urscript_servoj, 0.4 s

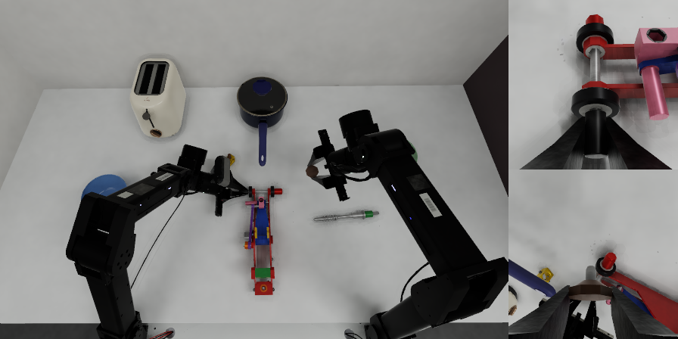R joints 13 99 93 -62 -21 86, 378 -145 142, 21 44 -87, -89 -27 -36, 31. L joints -18 118 72 -17 52 60, 372 39 20, 0 -84 -55, -100 0 0, 14. Camera 56 -1 805, 44 1 -90, 0 -100 -1
servoj([0.2327, 1.7212, 1.6246, -1.0772, -0.3679, 1.5076]) # right
rq_move(166) # right
servoj([-0.3147, 2.0610, 1.2528, -0.2933, 0.9083, 1.0385]) # left
rq_move(215) # left

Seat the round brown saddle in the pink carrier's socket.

servoj([0.4412, 1.9158, 1.7365, -1.1246, -0.5951, 1.7444]) # right
rq_move(255) # right
servoj([-0.3193, 2.0623, 1.2527, -0.2987, 0.9044, 1.0371]) # left
rq_move(255) # left
